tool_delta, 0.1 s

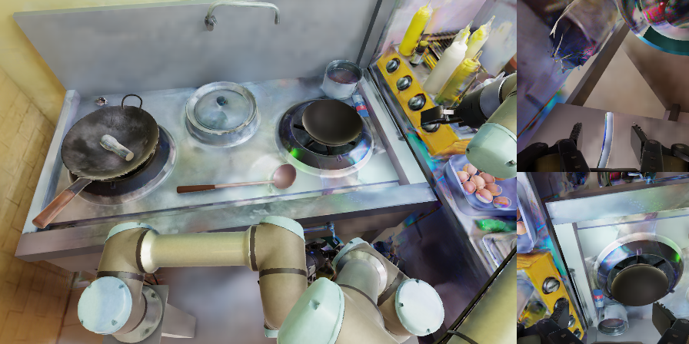R 444 510 464, 2 86 50, -100 2 0, 88. L 310 1144 357, 70 47 54, -71 46 53, 55. Camera 944, 1 85 53, 100 -1 0

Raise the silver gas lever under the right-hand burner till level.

L501501512496497493475
